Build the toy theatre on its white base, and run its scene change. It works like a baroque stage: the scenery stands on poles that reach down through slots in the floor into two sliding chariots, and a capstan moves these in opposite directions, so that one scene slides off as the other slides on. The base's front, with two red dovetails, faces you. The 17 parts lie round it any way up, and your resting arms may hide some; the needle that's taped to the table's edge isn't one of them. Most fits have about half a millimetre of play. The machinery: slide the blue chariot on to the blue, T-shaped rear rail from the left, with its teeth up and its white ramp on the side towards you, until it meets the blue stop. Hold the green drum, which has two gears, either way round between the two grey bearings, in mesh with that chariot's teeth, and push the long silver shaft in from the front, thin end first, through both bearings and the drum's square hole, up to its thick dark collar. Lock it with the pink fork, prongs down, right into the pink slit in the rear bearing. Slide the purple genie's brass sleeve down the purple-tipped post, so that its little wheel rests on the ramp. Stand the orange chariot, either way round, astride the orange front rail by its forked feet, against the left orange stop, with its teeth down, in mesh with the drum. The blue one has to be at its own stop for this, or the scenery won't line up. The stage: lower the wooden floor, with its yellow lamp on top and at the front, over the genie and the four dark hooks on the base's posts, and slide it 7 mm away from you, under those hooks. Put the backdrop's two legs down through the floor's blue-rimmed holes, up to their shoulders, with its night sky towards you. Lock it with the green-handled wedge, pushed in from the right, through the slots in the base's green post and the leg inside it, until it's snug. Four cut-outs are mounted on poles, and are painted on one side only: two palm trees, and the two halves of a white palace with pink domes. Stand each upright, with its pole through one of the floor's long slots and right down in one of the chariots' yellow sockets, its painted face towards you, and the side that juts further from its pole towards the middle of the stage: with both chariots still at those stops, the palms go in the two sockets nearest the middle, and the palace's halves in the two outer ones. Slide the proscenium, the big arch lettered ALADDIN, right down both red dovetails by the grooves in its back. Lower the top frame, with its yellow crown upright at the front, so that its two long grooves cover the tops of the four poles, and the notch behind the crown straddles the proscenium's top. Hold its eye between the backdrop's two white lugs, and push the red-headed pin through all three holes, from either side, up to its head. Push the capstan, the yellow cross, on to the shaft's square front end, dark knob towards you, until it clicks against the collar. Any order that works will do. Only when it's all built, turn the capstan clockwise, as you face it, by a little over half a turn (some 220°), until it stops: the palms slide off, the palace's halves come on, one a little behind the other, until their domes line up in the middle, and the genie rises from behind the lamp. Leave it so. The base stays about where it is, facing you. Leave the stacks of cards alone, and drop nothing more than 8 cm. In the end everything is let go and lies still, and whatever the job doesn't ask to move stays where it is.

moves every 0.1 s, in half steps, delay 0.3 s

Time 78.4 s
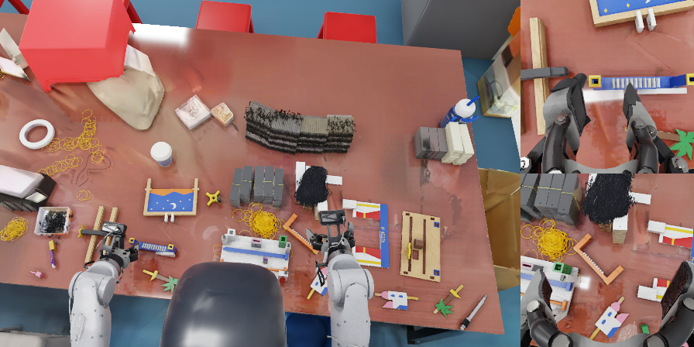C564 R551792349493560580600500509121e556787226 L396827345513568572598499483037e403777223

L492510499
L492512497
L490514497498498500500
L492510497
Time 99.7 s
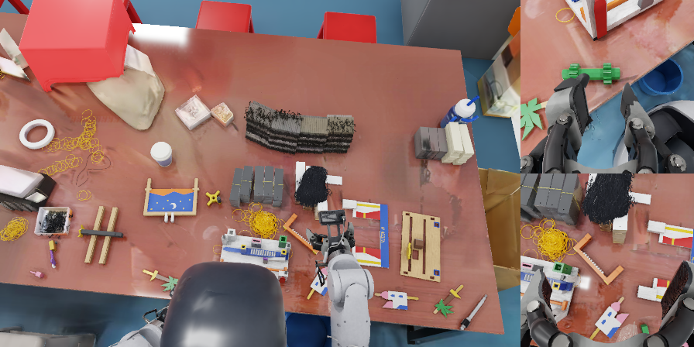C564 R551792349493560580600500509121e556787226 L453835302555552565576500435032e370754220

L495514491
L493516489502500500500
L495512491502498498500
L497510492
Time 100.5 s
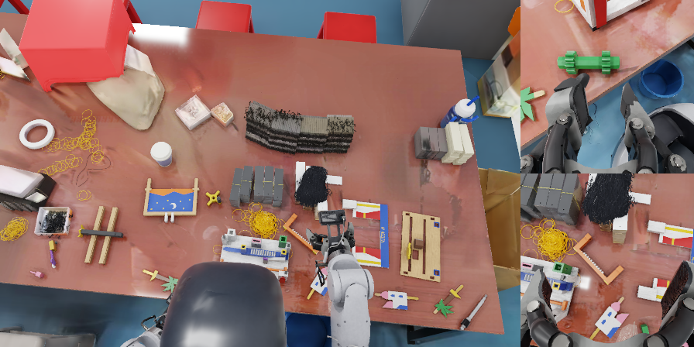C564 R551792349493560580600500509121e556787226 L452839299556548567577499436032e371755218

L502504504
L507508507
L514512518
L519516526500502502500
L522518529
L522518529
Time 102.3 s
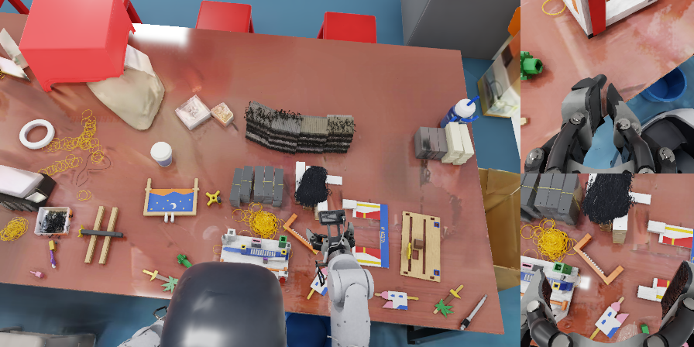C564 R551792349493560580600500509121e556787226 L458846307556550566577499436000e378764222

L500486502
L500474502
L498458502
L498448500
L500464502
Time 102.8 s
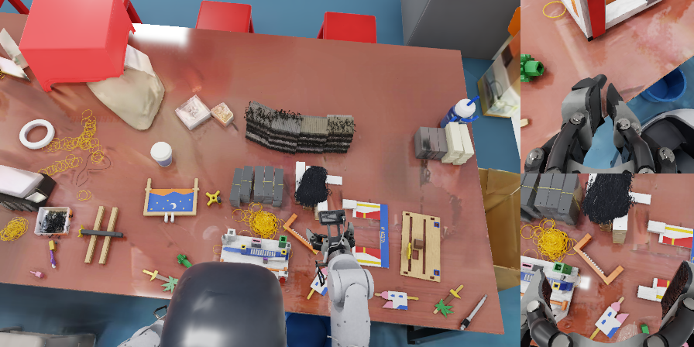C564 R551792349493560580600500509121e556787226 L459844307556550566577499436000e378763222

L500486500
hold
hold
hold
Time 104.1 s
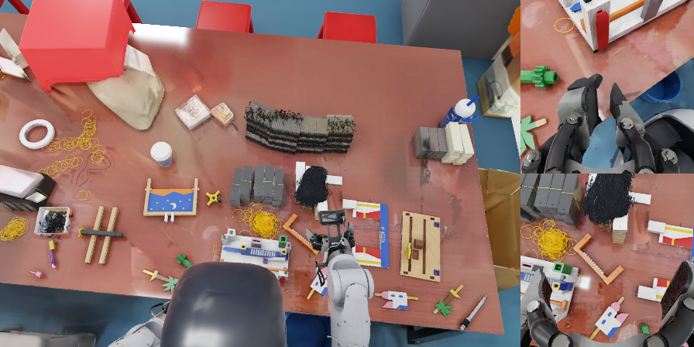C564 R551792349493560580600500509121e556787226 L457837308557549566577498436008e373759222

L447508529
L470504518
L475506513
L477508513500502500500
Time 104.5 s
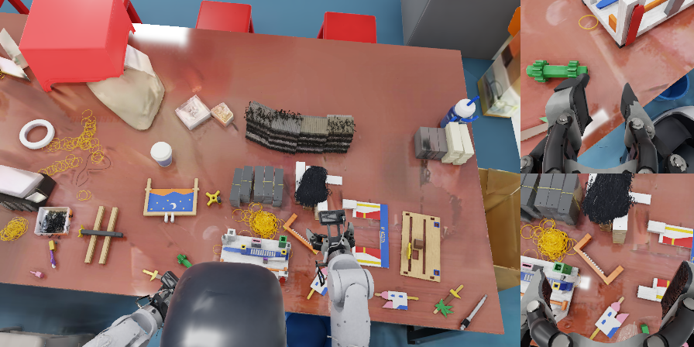C564 R551792349493560580600500509121e556787226 L447836313558549565575499434032e369755225

L476510515
L480506515
L485504510502502500500
L485504508
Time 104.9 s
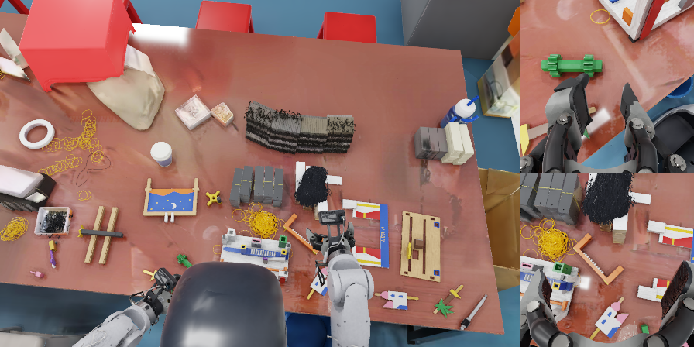C564 R551792349493560580600500509121e556787226 L441838316558549565575499434032e368754227

L485504508
L487504510
L487504510
L491502507
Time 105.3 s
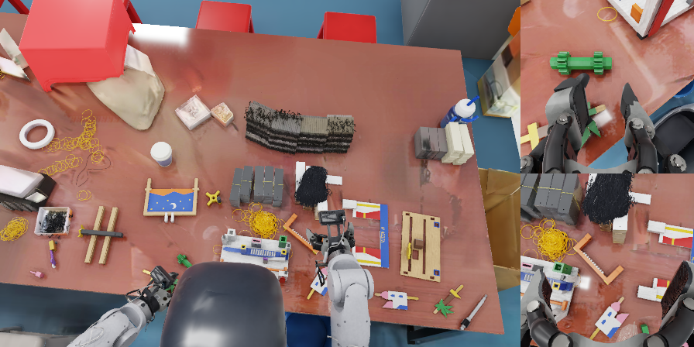C564 R551792349493560580600500509121e556787226 L438839317559549565575499433032e367754228

L497502504
hold
hold
hold
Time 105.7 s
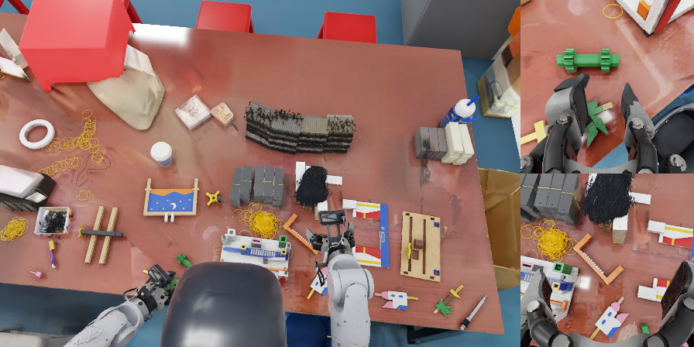C564 R551792349493560580600500509121e556787226 L436839319558549565575499433032e367754228

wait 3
L504502503
L507506507
L514512516
L519518524498502500500
L524518527
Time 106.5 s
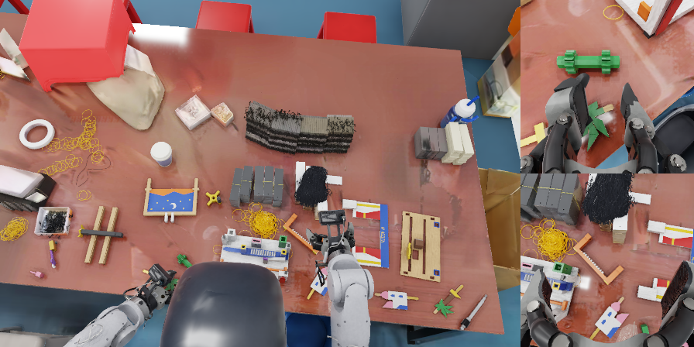C564 R551792349493560580600500509121e556787226 L436840319559549565575499433032e368754229

L522518529
L519516522
L514512518
L507508511
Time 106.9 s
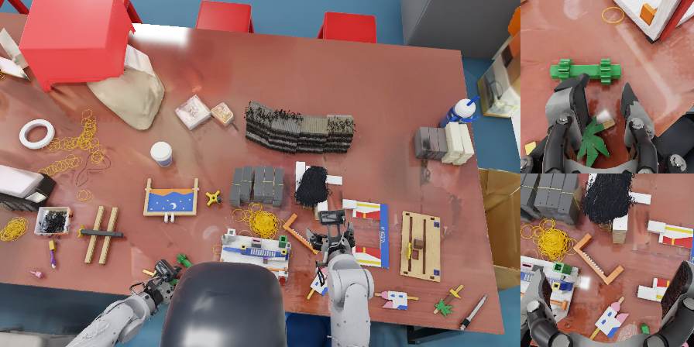C564 R551792349493560580600500509121e556787226 L440843324559549564574499433032e371759231

L505504505
hold
hold
L500502500500500500469
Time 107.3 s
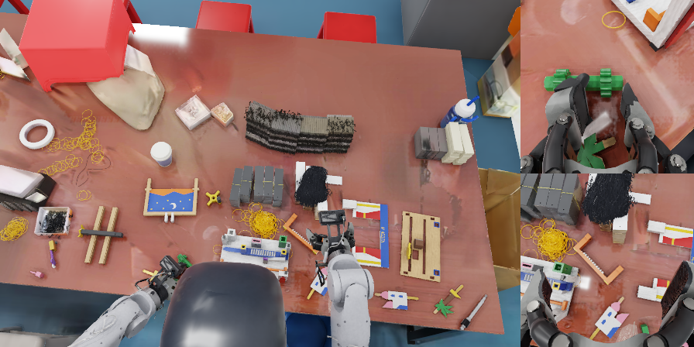C564 R551792349493560580600500509121e556787226 L443845327559549564574499433032e374762233

L500502500500500500469
L500500500500500500481
L500500500500500500491
L500500500500500500491
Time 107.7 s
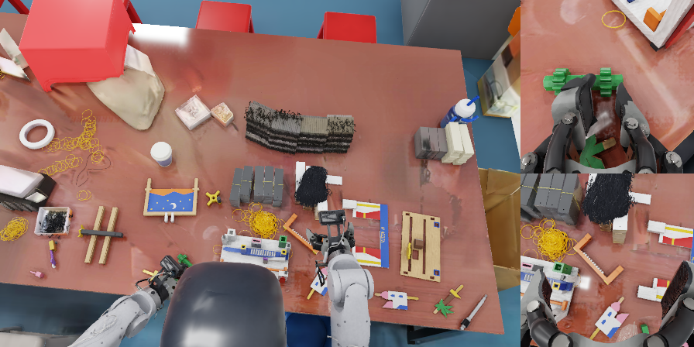C564 R551792349493560580600500509121e556787226 L443845327559549564574499433015e374763233

L500500500500500500491
L500488500
L500476500
L500456502
L498446500
L500462500
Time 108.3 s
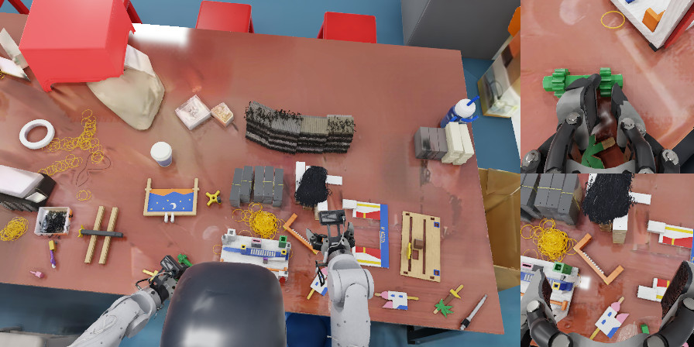C564 R551792349493560580600500509121e556787226 L443845327559549564574499432010e374763233

L500488498
hold
hold
hold
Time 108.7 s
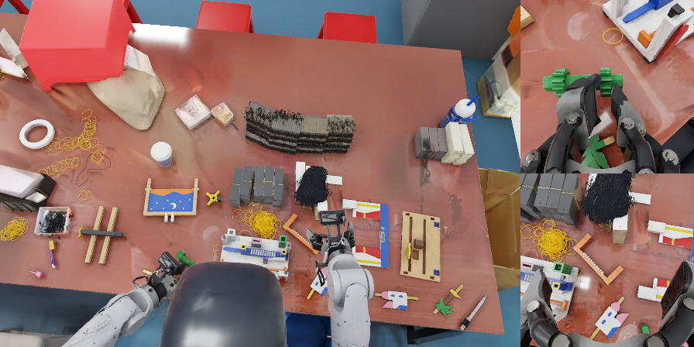C564 R551792349493560580600500509121e556787226 L443837327559549564574499432010e370758232

L505490489500504502491
L512480480500508502491
L530460466501518504491
L545448456499526506491
L559442456501534506491
L565446459501538506491
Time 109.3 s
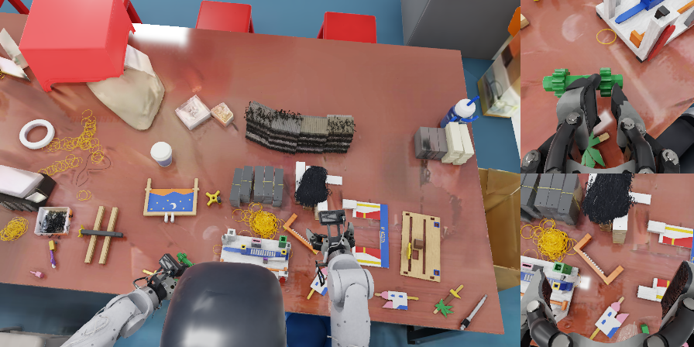C564 R551792349493560580600500509121e556787226 L444835325561549562572499431010e369757232

L567452475503538506491
L567456488503536506491
L540472497502520504491
L545476504502522504491
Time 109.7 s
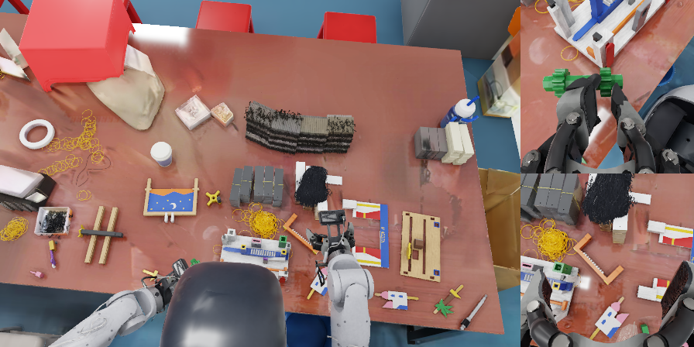C564 R551792349493560580600500509121e556787226 L457825315572554545552502415010e365751235

L559482503501532508491
L571480521505536505491
L570488531503536506491
L541492525502520504491
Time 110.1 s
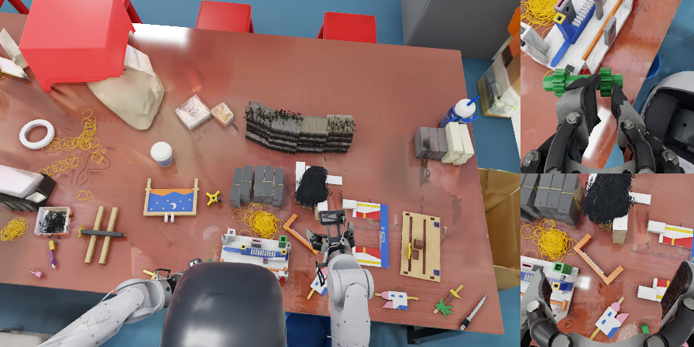C564 R551792349493560580600500509121e556787226 L467820313577557529534503406010e367754242

L542494531502518504491
L552508532501526506491
L549500536502522502491
L539508539502518504491
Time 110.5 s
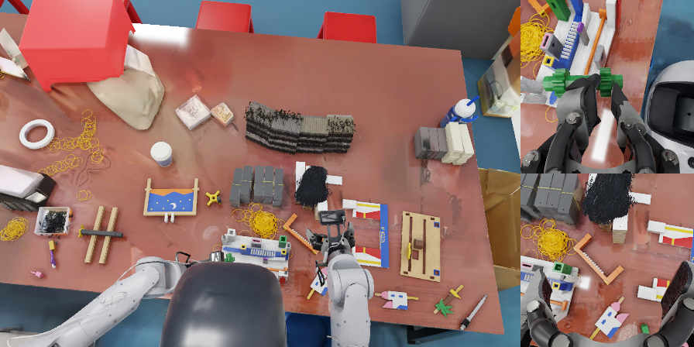C564 R551792349493560580600500509121e556787226 L478818317579560513513505401010e375762253

L535516538501518504491
L537512538502516504491e537492572
L526510531502512502491e522482564
L517512524500510502491
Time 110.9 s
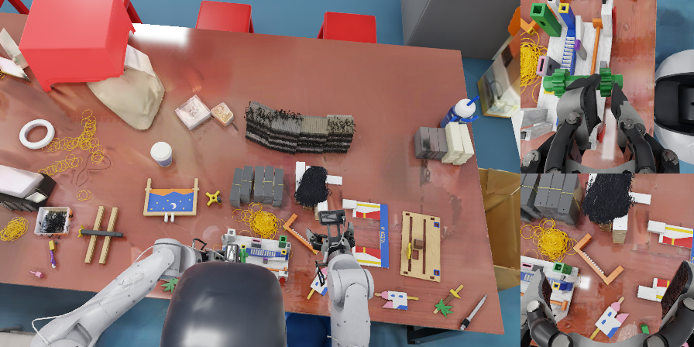C564 R551792349493560580600500509121e556787226 L487820322578562501497505400010e384766264

L512516519501506504491
L512514515500504502491
L509510511e504478534
L505510511500504500491e499472536
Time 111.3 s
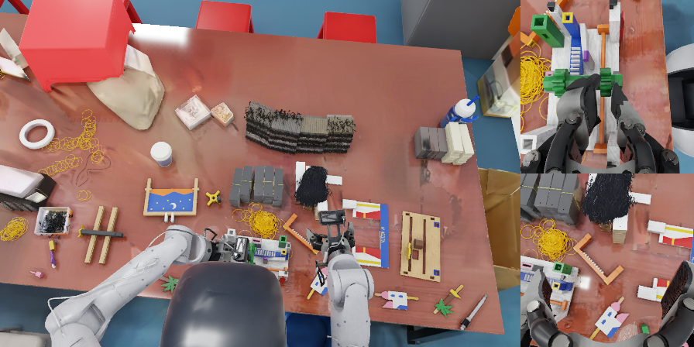C564 R551792349493560580600500509121e556787226 L492823328577563495489505401010e389764275

L501510510502506504491
L501506508
L502506504
L500510502e498484516
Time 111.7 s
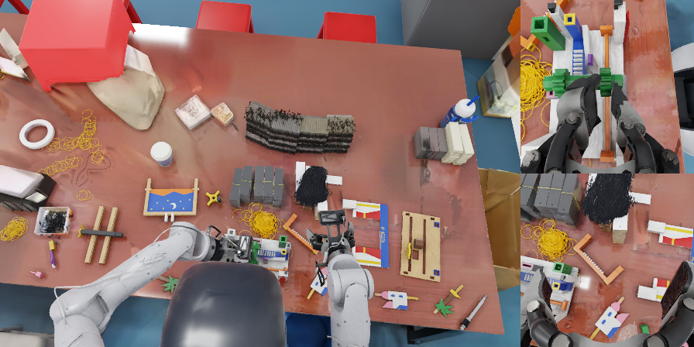C564 R551792349493560580600500509121e556787226 L494825329577563493487505401010e391762280

L500510500e495480521
L496504502
L496500502
hold
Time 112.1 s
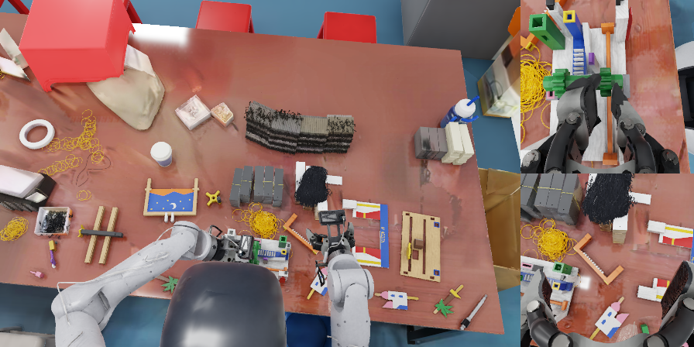C564 R551792349493560580600500509121e556787226 L495827330577564493486506401010e392761282

hold
hold
hold
L500506502500500502491
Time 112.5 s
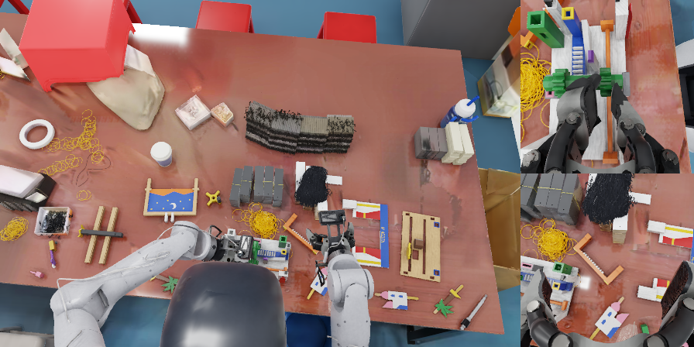C564 R551792349493560580600500509121e556787226 L494827330576564492485506401010e392759283

L501512504499500504491
L501512504
L502508502
L500510500e500486516
L500510498e498482518
L496510499
L498508498
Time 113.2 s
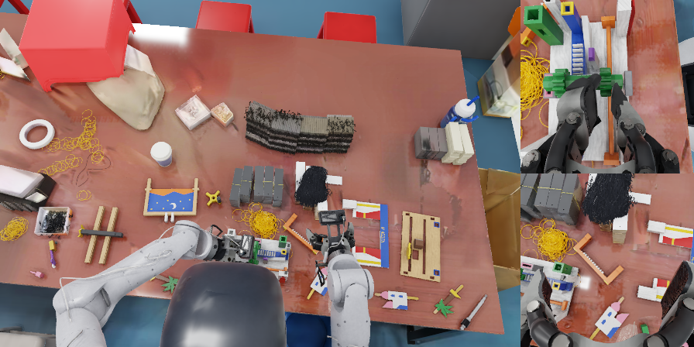C564 R551792349493560580600500509121e556787226 L494829330576565492486505401010e393759284

L498508498
L498506498
L500504498e499494506
Le499494506
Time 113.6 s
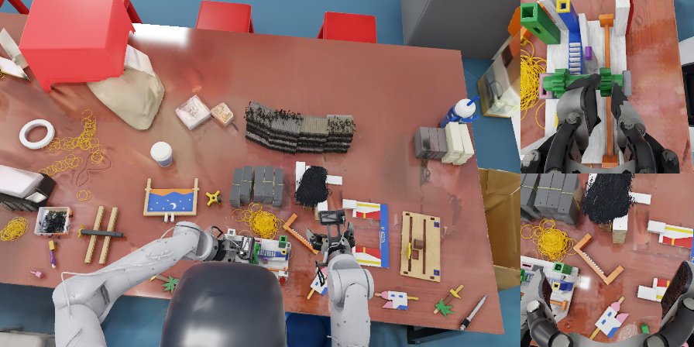C564 R551792349493560580600500509121e556787226 L494831330575565492485505401010e392757286

hold
hold
hold
L498502500
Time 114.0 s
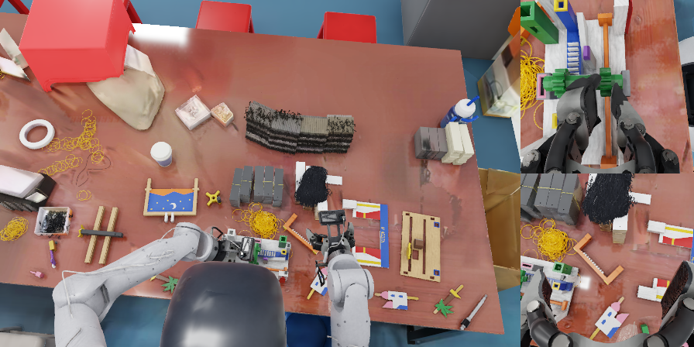C564 R551792349493560580600500509121e556787226 L494831330575565492485505401010e392756287

L498506500
L498508500496500501491
L500510500494500501491
L502508500490500501491
L502508500488500502491e517488520
L502512502492500501491e515486520
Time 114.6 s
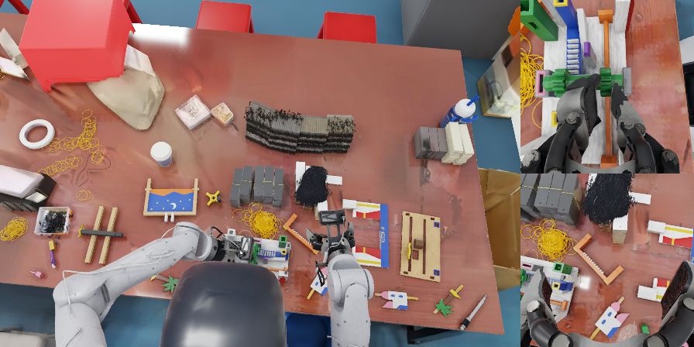C564 R551792349493560580600500509121e556787226 L494832330575565491486503401010e393756287

L500514502
L500514500
L502512500
L502508500
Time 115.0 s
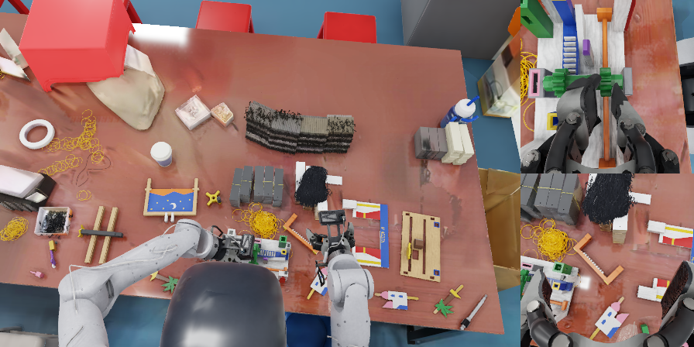C564 R551792349493560580600500509121e556787226 L494834330575565487486497401010e395755290

L500504500e501494506
hold
hold
hold
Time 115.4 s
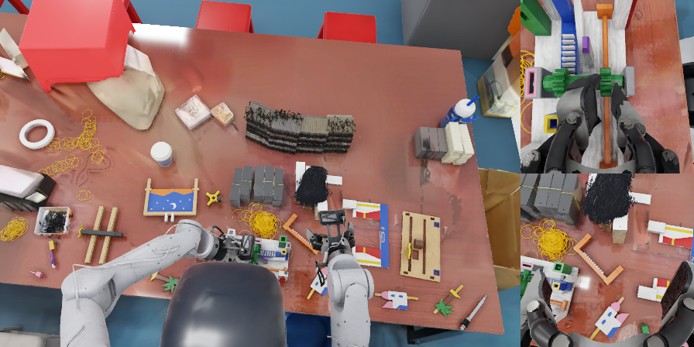C564 R551792349493560580600500509121e556787226 L494836330575565487486497401010e397755290

hold
R514506496496502499460
R527512491492504499460
R550520484488506498460
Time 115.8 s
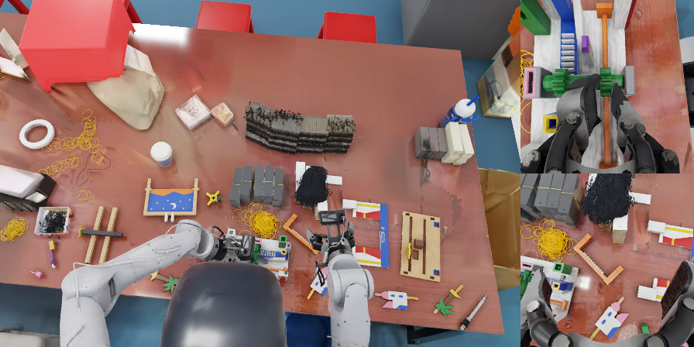C564 R551792349493560580600500509121e556787226 L494836330575565487485497401010e397755291

R564526480484508498460
R562526480484508498460
R560524480486508498472
R564528478486508498488
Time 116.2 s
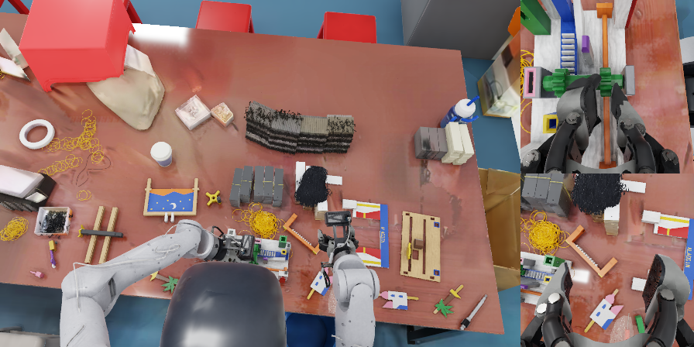C564 R557796346495566575600500506074e557786226 L494836330575565487485497401010e397755291

R567530475484508498500e542488497
R542518485490506497500e540490495
R546518482490506497500
R553524475486508500500
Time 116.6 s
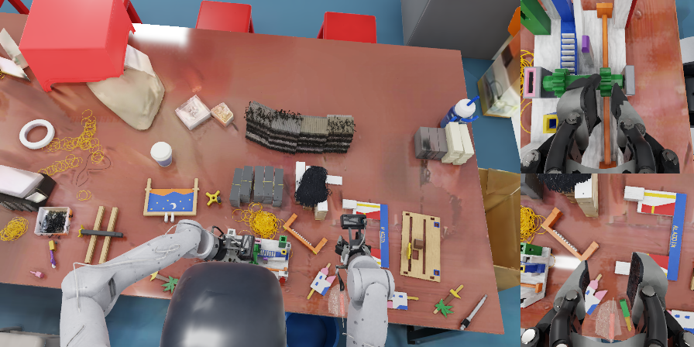C564 R568800342499572569600500501042e561786226 L494836330575565487485497401010e397755291

R569530469484510500500
R542516483492506499500e537486489
R544516480492508499500e543482487
R555522473488508500500
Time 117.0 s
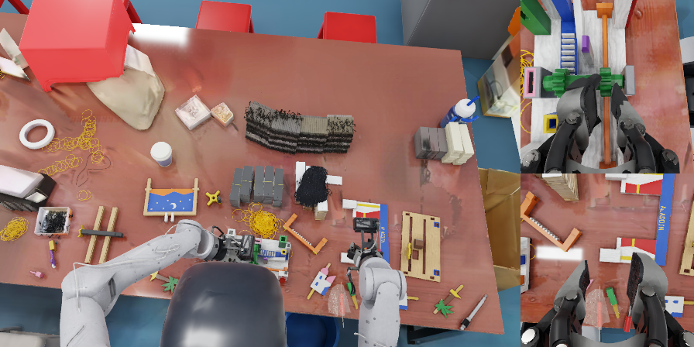C564 R579806337503579561600500495042e568784225 L494836330575565487485497401010e397755291

R570528467484512500500
R544516480492508499500
R542514479492506501500e538478485
R553520471490508503500e550472480
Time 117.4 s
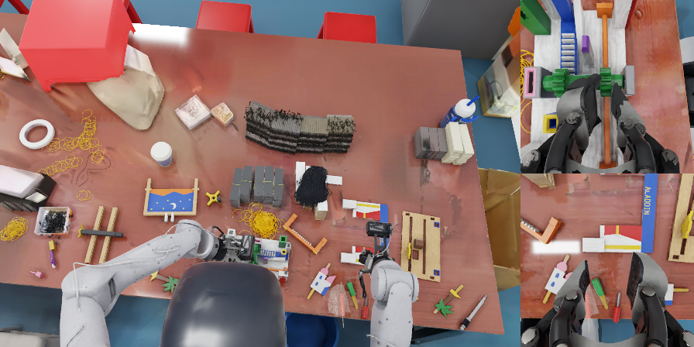C564 R589810333506583555599500490042e574781223 L494836330575565487485497401010e397755291

R574524462488512500500
R545516476492508499500
R541516477492508501500
R553518471490512503500e538472485
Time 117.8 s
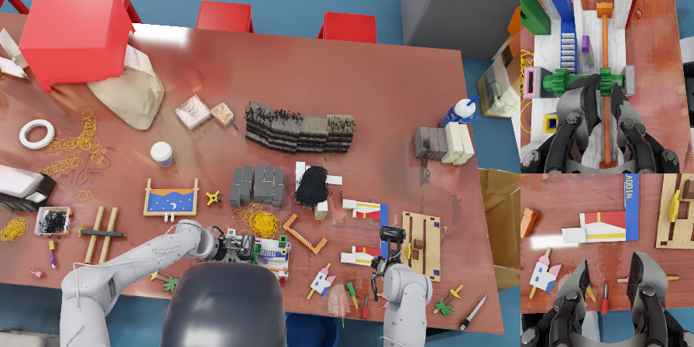C564 R598813328508587549599501484042e580778221 L494836330575565487485497401010e397755291

R568522463488514503500e548464480
R547512474492508499500
R545512474494508501500
R550518467493512505500e526476485
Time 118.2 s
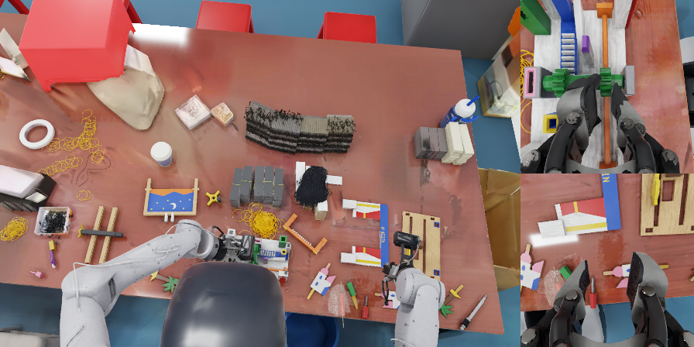C564 R607817323509590543597502477042e584774219 L494836330575565487485497401010e397755291

R565522459491516505500e534468484
R547512472494508501500
R545512474494508501500
R550516467495512505500
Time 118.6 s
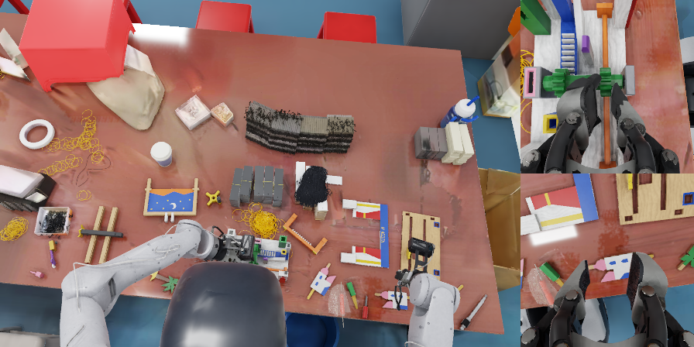C564 R617820317509592538595503470042e589770217 L494836330575565487485497401010e397755291

R563520458493516505500e525474489
R541512473494510503500e527470489
R545512470494510501500
R550516465497512504500
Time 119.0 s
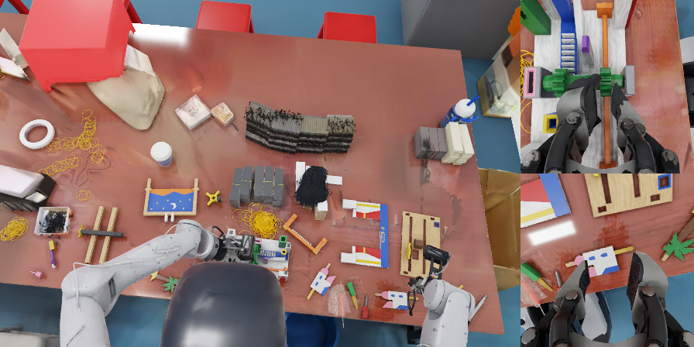C564 R626823311509594534593504462042e593767216 L494836330575565487485497401010e397755291

R563520456495516507500
R541510473497510504500e518478496
R539510475499512504500e520476496
R552516463497514506500
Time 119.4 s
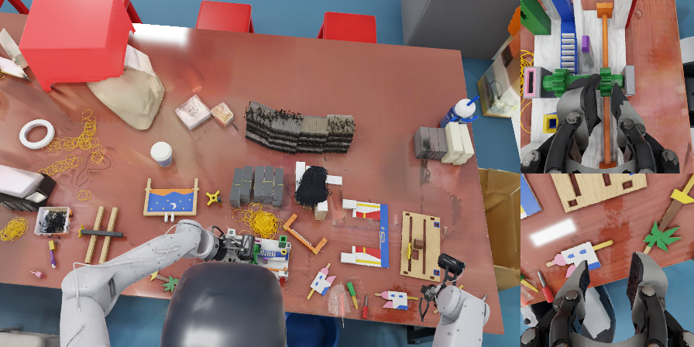C564 R636826305509595530589506455042e596763214 L494836330575565487485497401010e397755291

R562522452495518509500
R539512473499510504500
R537510475501512504500
R548516468501514508500
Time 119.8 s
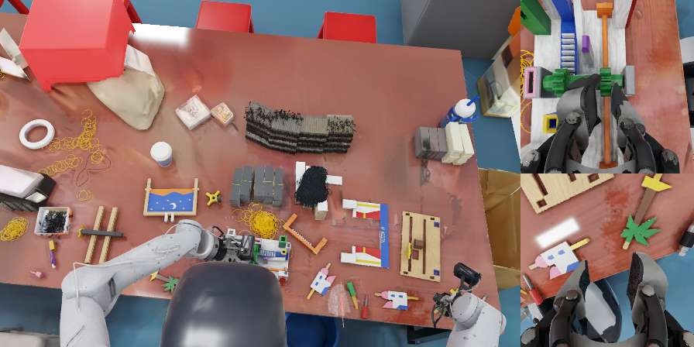C564 R645829298507596528584509447042e598760214 L494836330575565487485497401010e397755291

R559520458501518510500e517482510
R539510475501512504500e515482504
R535510473498510502500
R531514474501510506500
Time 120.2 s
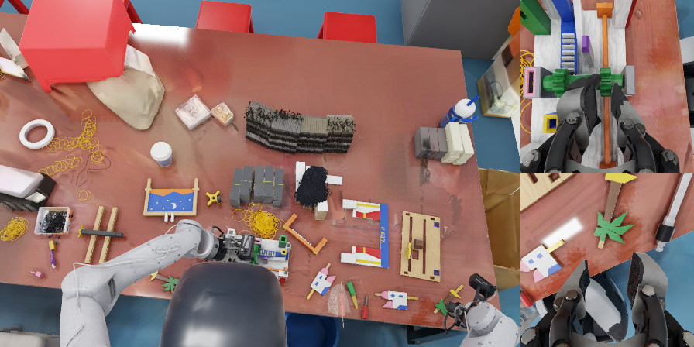C564 R652832293505596527580512441042e599760215 L494836330575565487485497401010e397755291

R533514476501510506500
R530510482502510504500
R525508487502508504500
R517506490501506504500
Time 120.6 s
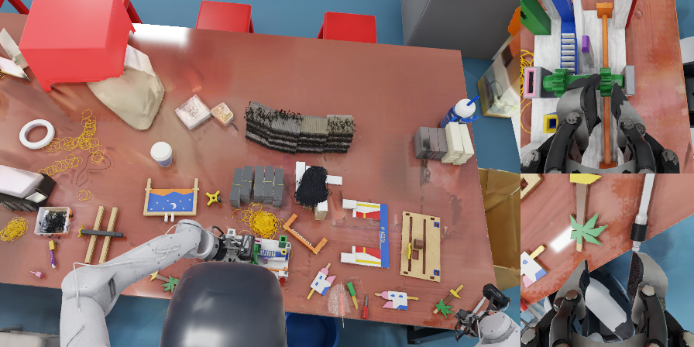C564 R659835287503596527574516434042e601758216 L494836330575565487485497401010e397755291

R513502494
R511504495502502502500
R511506493502504502500
R511506493
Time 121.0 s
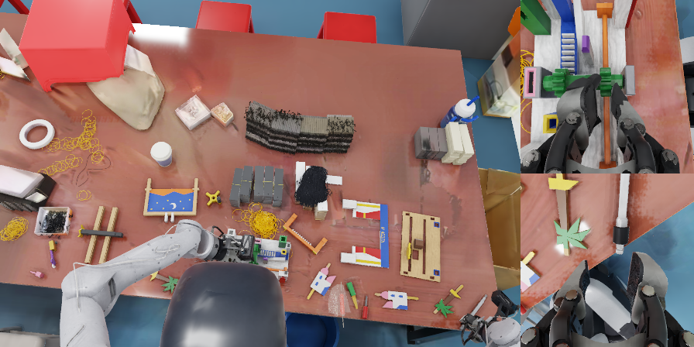C564 R664837284502596528569519430042e602757219 L494836330575565487485497401010e397755291

R509504495500504502500
R509502495
R506500497
hold
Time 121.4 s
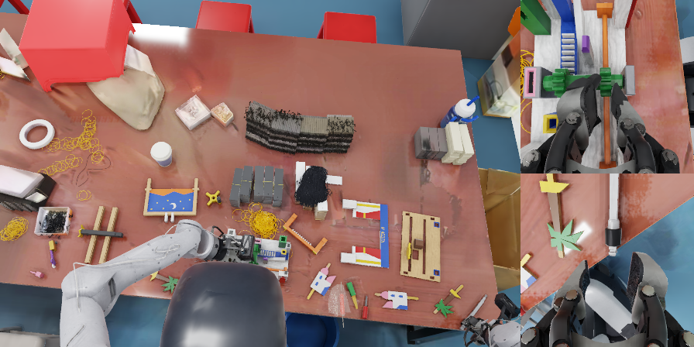C564 R666838282502596528568520429042e603757220 L494836330575565487485497401010e397755291

hold
hold
R500506502502500502500
R501514504504500503500
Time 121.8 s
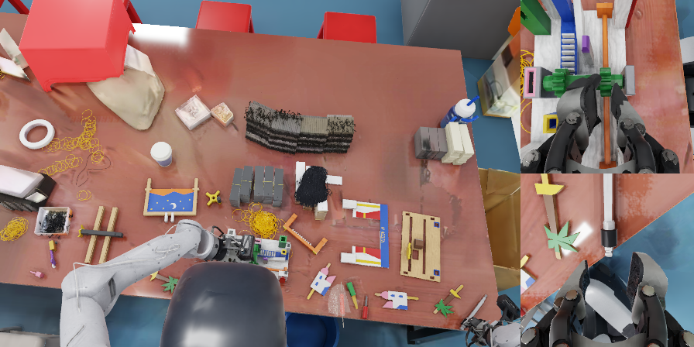C564 R667839282501596528567520428042e603756221 L494836330575565487485497401010e397755291

R501526508507500505500
R500536512507502507500
R500538512505502505500
R500534514
R500526512
